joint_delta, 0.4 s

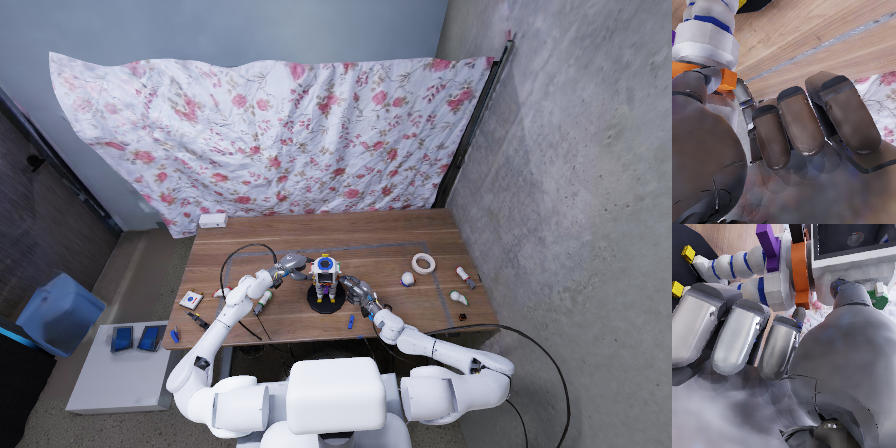R joints -46 -69 -56 -128 76 16 -29, 495 -53 196, 39 91 16, -58 11 80, 35, tips -47 -133 237, -47 -180 241, -20 -140 138, -1 -142 133, 16 -149 128. L joints 41 50 27 -106 16 -9 -22, 537 61 185, -6 -50 -87, 99 -17 3, 11, tips -79 152 210, -80 176 216, -43 152 124, -25 150 119, -8 162 111. Camera -118 13 1284, 65 -4 -76, -6 -100 1

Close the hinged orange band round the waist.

R472523518488475496467499i500500500 L500500500500500500500489t499499500i500500500m500500500
